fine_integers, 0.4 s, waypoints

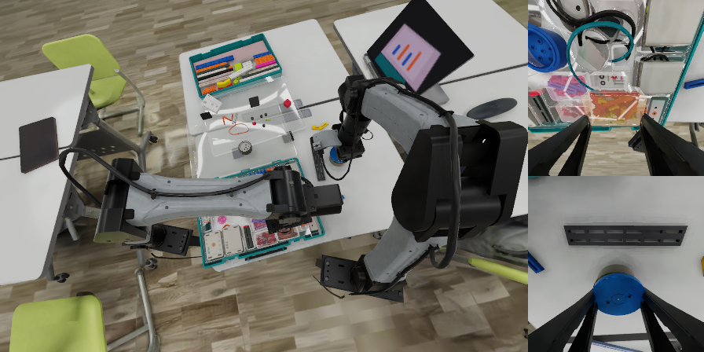R 350 -228 52, -3 -1 -100, 96 28 -3, 55. L 115 -90 72, 0 -2 -100, 43 -90 2, 64. Camera 32 -94 618, 34 15 -93, 18 -98 -10
35035,-22843,5177,-18692,-25003,439,5450,11459,-8991,7174,30478,6866,-106,6380

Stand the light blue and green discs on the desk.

35119,-22809,5391,-18732,-25092,283,1366,11402,-8384,5946,30856,6789,-73,2299
